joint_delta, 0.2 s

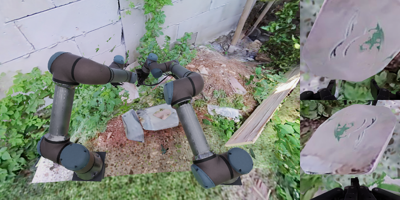R joints 111 -15 44 -117 -62 88, 701 156 -27, -19 42 -89, 92 38 -2, 0. L joints 70 -43 92 -127 -78 -129, 640 344 6, -11 27 -96, -95 -31 2, 65. Camera -194 9 1123, 54 3 -84, 3 -100 -2

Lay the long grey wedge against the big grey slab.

R507510492493500508500 L497514497491499497499
